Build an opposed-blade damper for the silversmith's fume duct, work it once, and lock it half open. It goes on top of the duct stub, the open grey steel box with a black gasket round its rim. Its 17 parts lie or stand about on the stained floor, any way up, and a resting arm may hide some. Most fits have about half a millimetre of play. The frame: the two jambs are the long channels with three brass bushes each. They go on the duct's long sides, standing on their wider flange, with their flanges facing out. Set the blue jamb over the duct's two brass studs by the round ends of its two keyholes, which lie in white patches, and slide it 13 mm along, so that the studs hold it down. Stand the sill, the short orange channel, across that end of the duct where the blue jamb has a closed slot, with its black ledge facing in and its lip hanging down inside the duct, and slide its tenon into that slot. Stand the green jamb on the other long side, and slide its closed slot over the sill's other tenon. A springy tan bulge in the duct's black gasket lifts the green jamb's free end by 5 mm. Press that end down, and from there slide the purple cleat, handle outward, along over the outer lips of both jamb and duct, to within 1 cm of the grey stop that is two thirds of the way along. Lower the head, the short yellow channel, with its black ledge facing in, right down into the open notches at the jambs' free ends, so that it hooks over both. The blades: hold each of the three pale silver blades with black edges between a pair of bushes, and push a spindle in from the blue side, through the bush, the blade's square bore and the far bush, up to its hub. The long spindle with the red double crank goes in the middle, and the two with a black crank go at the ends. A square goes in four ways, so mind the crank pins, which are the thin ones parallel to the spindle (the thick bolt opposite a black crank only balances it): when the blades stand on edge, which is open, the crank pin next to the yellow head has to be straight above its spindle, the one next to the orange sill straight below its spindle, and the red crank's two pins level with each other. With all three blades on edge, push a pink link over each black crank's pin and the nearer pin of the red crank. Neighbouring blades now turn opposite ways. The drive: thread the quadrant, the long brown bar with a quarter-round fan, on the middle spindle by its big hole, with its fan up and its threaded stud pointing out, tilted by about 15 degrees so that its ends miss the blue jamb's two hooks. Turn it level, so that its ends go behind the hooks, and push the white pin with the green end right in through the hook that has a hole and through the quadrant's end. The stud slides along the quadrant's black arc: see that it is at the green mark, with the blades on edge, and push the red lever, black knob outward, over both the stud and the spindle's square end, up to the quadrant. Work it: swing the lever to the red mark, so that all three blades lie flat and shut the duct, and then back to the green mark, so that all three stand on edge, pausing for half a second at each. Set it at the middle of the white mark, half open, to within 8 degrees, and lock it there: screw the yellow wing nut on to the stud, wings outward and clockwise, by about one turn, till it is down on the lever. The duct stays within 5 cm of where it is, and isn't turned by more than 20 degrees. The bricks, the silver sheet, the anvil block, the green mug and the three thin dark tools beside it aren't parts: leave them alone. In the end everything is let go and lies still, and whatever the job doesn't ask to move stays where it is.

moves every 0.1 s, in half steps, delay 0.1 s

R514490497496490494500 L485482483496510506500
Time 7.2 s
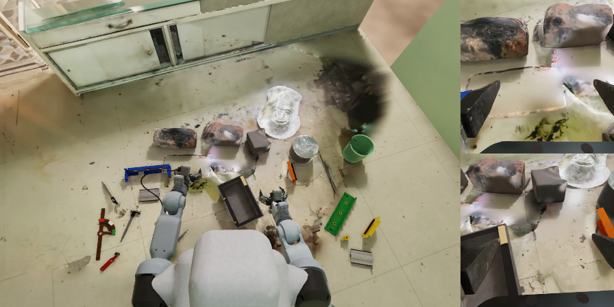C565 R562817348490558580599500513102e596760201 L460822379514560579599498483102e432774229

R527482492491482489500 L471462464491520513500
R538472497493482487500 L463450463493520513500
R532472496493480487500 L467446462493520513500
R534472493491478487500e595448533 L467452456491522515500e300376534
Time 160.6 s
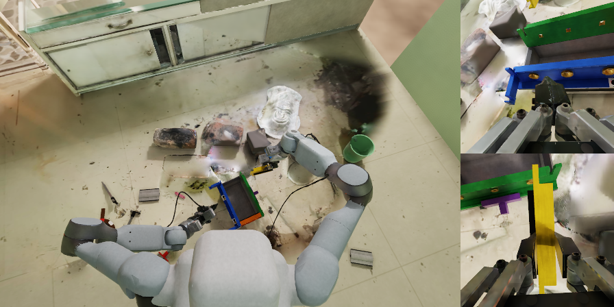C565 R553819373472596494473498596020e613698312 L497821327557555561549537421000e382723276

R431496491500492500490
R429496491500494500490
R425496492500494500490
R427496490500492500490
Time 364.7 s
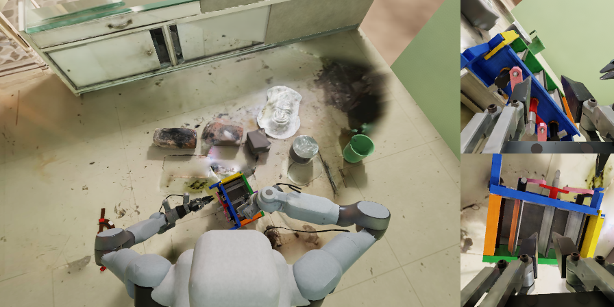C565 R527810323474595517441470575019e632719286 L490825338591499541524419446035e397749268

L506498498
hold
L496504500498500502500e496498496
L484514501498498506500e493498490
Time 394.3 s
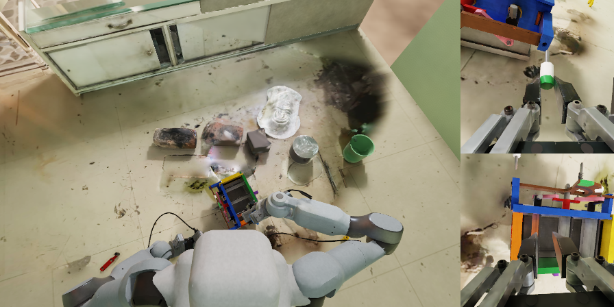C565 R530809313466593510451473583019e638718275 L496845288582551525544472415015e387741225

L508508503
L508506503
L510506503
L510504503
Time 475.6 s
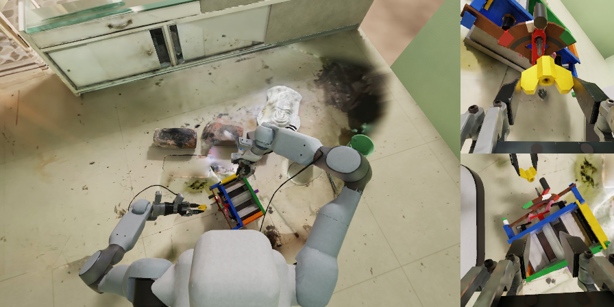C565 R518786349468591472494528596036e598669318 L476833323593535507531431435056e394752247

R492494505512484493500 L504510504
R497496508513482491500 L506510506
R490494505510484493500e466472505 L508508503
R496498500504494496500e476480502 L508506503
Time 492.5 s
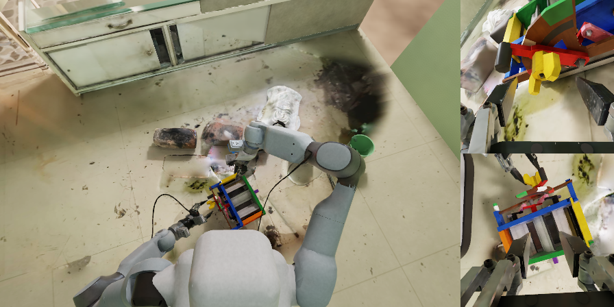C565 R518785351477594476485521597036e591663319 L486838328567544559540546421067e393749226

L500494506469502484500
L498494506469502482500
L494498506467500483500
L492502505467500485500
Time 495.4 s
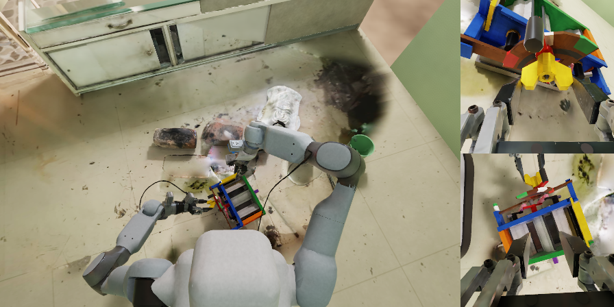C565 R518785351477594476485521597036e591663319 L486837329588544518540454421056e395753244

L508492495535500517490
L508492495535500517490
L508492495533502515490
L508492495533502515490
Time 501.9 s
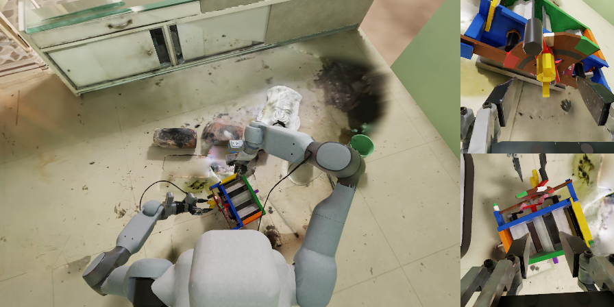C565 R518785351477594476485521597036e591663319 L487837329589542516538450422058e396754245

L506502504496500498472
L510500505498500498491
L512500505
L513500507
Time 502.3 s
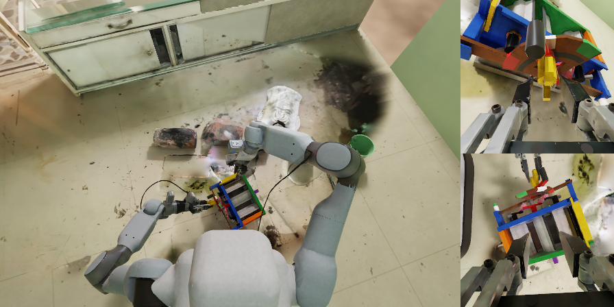C565 R518785351477594476485521597036e591663319 L488837329589542516538448424030e397755246

L508500505
hold
hold
hold
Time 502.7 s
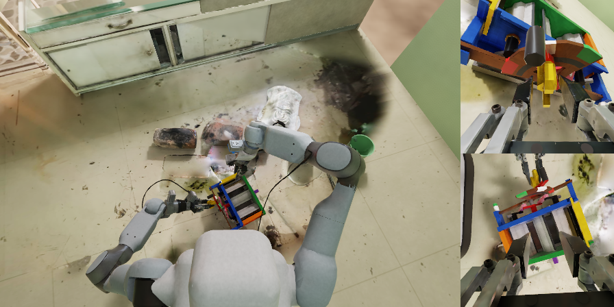C565 R518785351477594476485521597036e591663319 L489836330590542516538448424030e397755247

L500502500500500502479
L500502500500500502479
L500500498500500500485
L498500498500500500489
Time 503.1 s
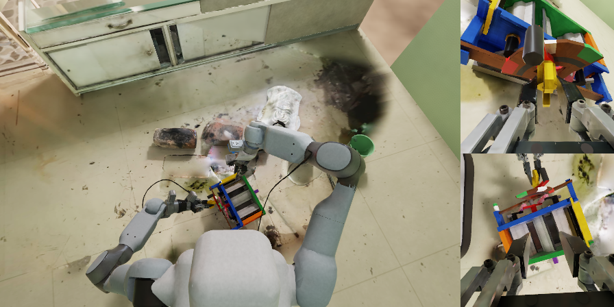C565 R518785351477594476485521597036e591663319 L490837330589542516538448424021e397755246

L498500500500500500489
L498500500500500500489
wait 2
L500498498515500507490
L504494498529500514490
L504494498533500517490
L504494498531502516490
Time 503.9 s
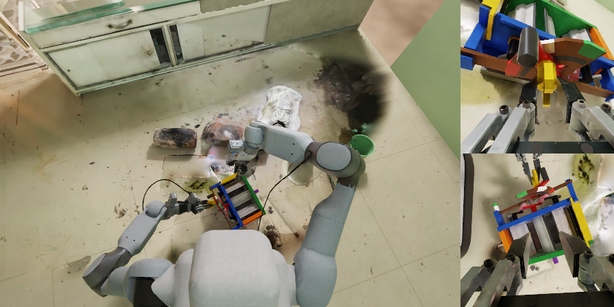C565 R518785351477594476485521597036e591663319 L489837330585547523542464417021e395753243

L504494498531502516490
L504494498533500515490
L504494498533500515490
L504496498531500516490
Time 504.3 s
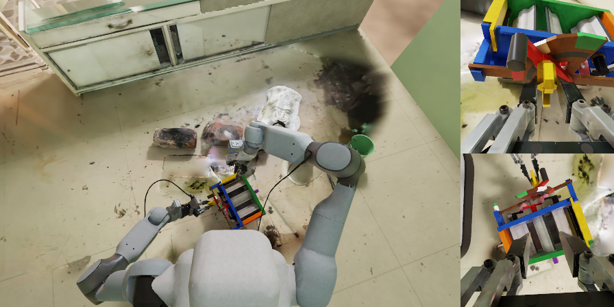C565 R518785351477594476485521597036e591663319 L489837330580550534545490411021e393751237

L502496498531500516490
L502496498531500516490
L502496498531500516490
L502496498533500515490
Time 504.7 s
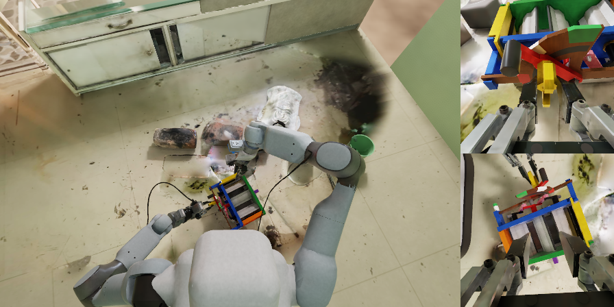C565 R518785351477594476485521597036e591663319 L490837331573550546544517412021e392749233

L502498498533500515490
L502498500531500516490
L502498500531500516490
L502498500531500516490
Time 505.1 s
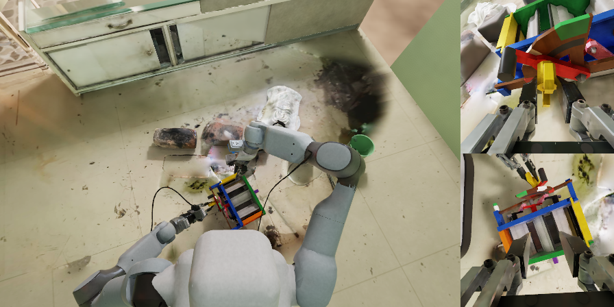C565 R518785351477594476485521597036e591663319 L489837331568546557540543419021e393749229

L502498500531498514490
L502500500531498514490
L502500500531500516490
L502500500531500516490
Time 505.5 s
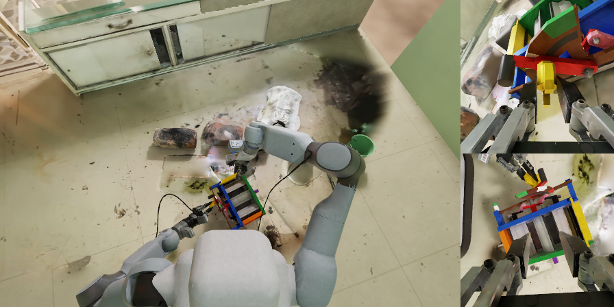C565 R518785351477594476485521597036e591663319 L490836331563539567533565431021e395751226

L500500500531498516490
L500502500531498516490
L500502500531500516490
L500502500531500516490
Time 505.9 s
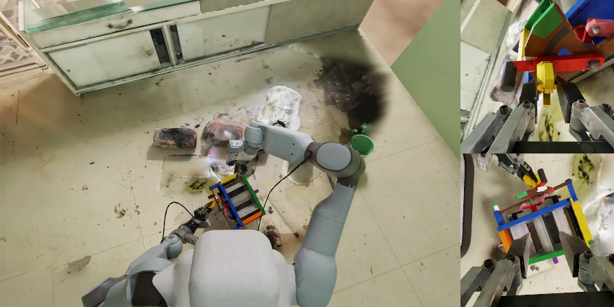C565 R518785351477594476485521597036e591663319 L490836331559529575525582449021e398754224

L500502500519500509490
hold
hold
hold
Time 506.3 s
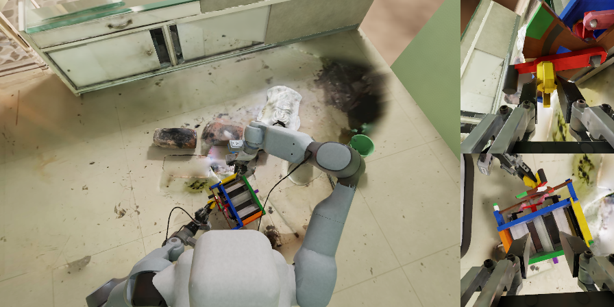C565 R518785351477594476485521597036e591663319 L490836331558525577522587455021e400755223

L500502500500500500540
L500500500500500500540
L500498502500500500539
L502496502500500498520
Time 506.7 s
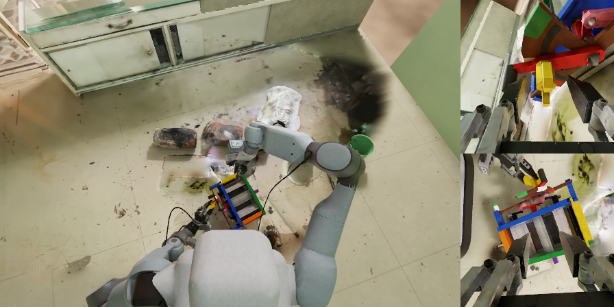C565 R518785351477594476485521597036e591663319 L489837331558526577521587455060e400755223

L494498498498500498508
L490500495
L488502495
L487502493496500498500
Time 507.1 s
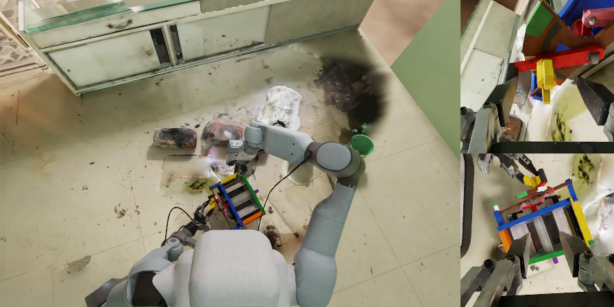C565 R518785351477594476485521597036e591663319 L489837330558526577522586454067e399755223

L483502493
L485502493498500498500
L492500497483500491500
L494502500471500484500
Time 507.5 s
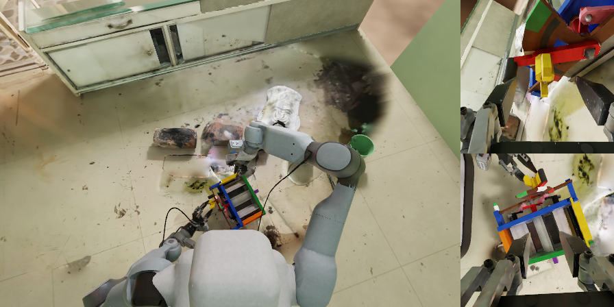C565 R518785351477594476485521597036e591663319 L486838329559529575525582449067e397753223

L498492504469500482500
L502494502469500482500
L502492502469500482500
L500492504469500482500
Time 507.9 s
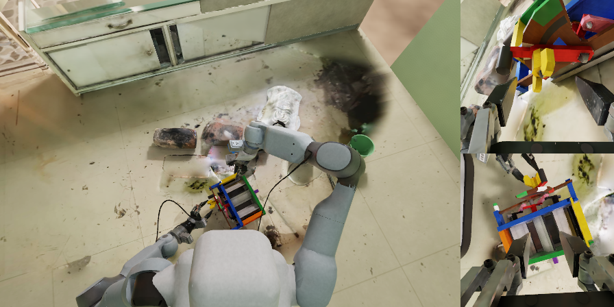C565 R518785351477594476485521597036e591663319 L486838328563539567535563431067e394749225

L500492504469502482500
L500494504469502484500
L500494506469500484500
L500494506467500483500
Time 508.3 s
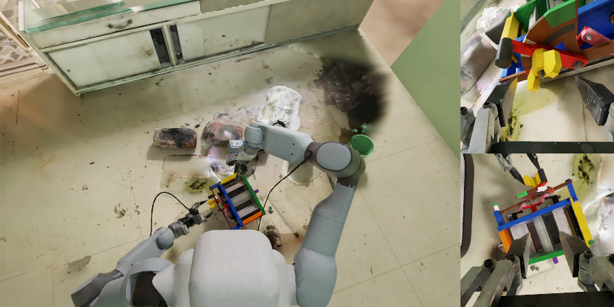C565 R518785351477594476485521597036e591663319 L487838328569546556541540418067e391747228

L498494504467500483500
L494496506469500484500
L494500504469500484500
L494500504469500484500
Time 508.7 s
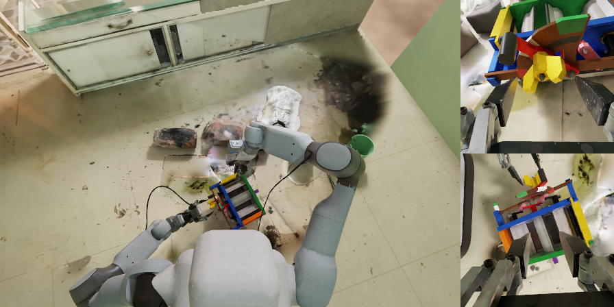C565 R518785351477594476485521597036e591663319 L487837328575549544544512411067e390747233

L492500505467500485500
L494500506467500485500
L495500508469500484500
L496500506469498484500
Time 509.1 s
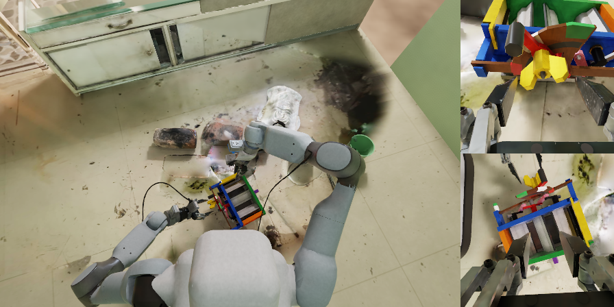C565 R518785351477594476485521597036e591663319 L487837328581549532543485411067e391748237

L496500506467498485500
L498500504467500483500
L496500506467500483500
L494504504467498485500
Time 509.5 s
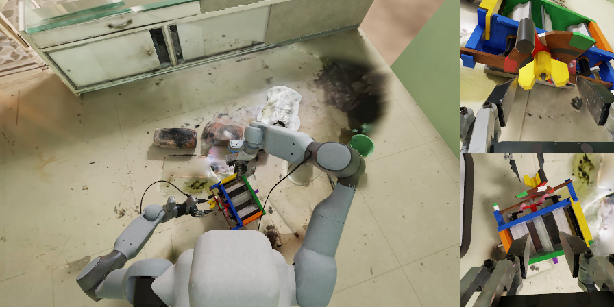C565 R518785351477594476485521597036e591663319 L487836327587545520540458418067e393751242

L496502506481498491500
L498502504494500496500
hold
hold
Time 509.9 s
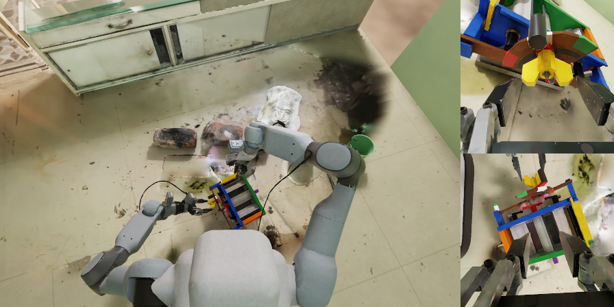C565 R518785351477594476485521597036e591663319 L486836328589543516538450422067e394753245

hold
hold
L504498502500500498477
L504498502500500498477
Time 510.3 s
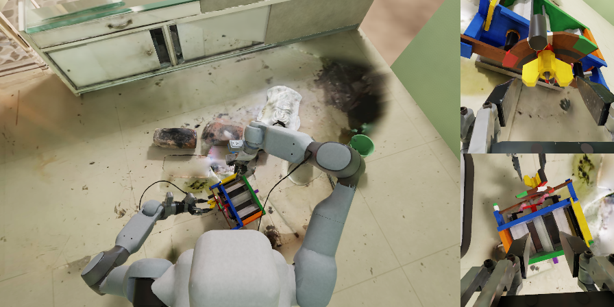C565 R518785351477594476485521597036e591663319 L487836328589543516538450422061e395753246

L502498502500500498483
L500500502500500500489
L500500502500500500489
L500500502500500500489
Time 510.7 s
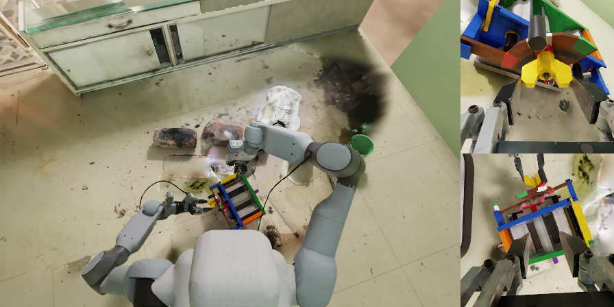C565 R518785351477594476485521597036e591663319 L487836328589542516538449422056e395753245

L502498502515500507490
L502498504529498514490
L500500500500500500490
L500500500500500500490
L498502502506500504490
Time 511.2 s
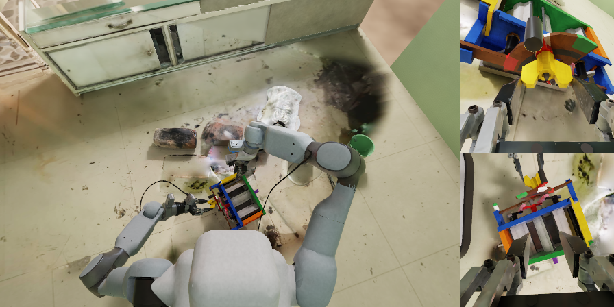C565 R518785351477594476485521597036e591663319 L487836329588544519539456419056e394752244

L498500498506500504490
L498500500
hold
L498500498502500502514
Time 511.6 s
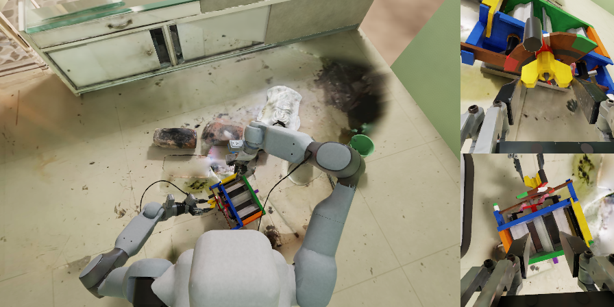C565 R518785351477594476485521597036e591663319 L487836329587544520540458419056e394752243

L498500500502500502514
L498500498500500500511
hold
hold
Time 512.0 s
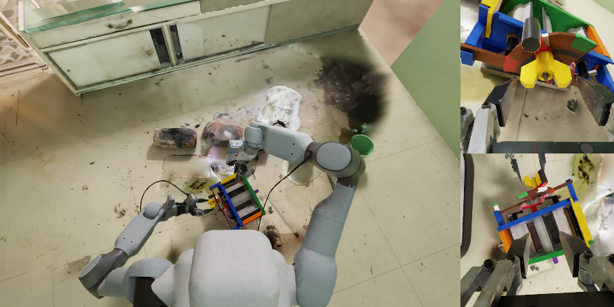C565 R518785351477594476485521597036e591663319 L487836328587544521540459418068e393752243

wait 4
L492496499
L484492497
L467482493
L457472489
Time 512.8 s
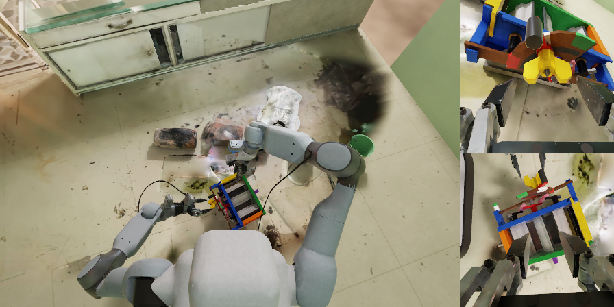C565 R518785350477594476485521597036e591663319 L483834328587544521540459418068e391749242

L449462488
L453454488
L453450486
L455450485
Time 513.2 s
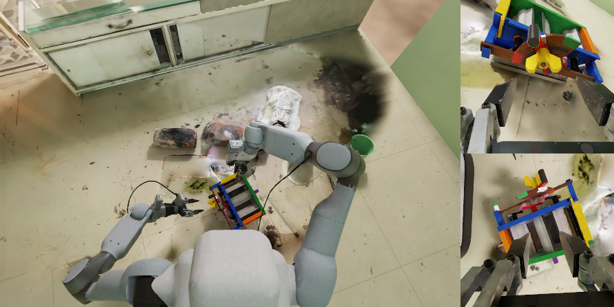C565 R518785350477594476485521597036e591663319 L473826325587544521541459418068e385741240

L473470490
L496490496
L506498498
L504500498
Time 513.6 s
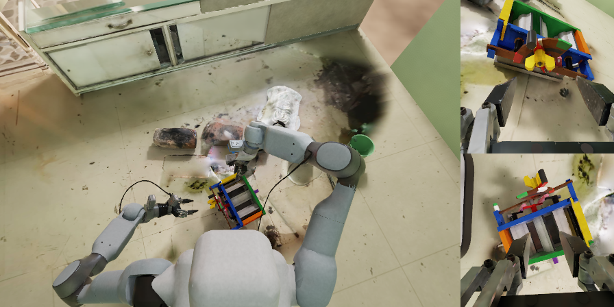C565 R518785350477594476485521597036e591663319 L469822324587544521540459418068e382736238

L504500498
L504500498
L504500498
L504500500
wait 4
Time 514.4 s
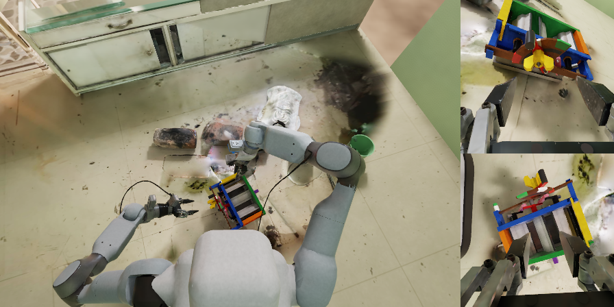C565 R518785350477594476485521597036e591663319 L469822324587544521540459418068e382737238

hold
hold
hold
hold
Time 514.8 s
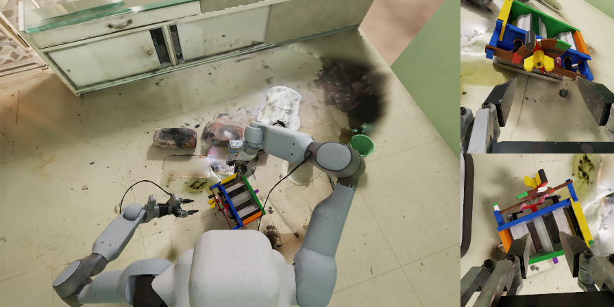C565 R518785350477594476485521597036e591663319 L469822324587544521540459418068e382737238

hold
hold
hold
hold
